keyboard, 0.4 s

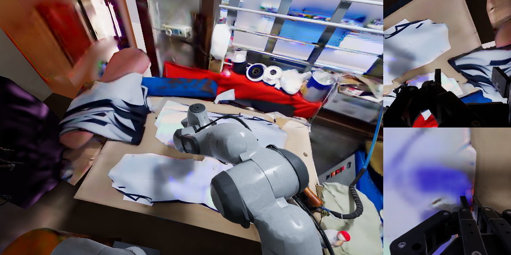R 22 930 523, 0 100 0, -8 0 -100, 9. L -551 539 264, 27 90 33, -77 0 64, 66. Camera 951, 0 81 58, 100 0 0

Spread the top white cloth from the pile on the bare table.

R> x9
